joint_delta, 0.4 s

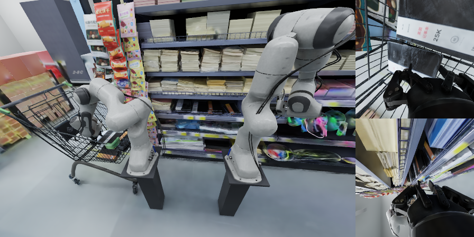R joints -97 0 36 -156 64 100 111, 322 -434 165, 62 70 -35, -23 -26 -94, 35. L joints 60 67 7 -85 -48 147 8, 296 890 -188, 29 -9 -95, -96 -9 -28, 88. Camera -526 -7 689, 80 11 -58, 10 -99 -6

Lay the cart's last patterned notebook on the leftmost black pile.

R500500500500500500500501 L492431491435488510512500
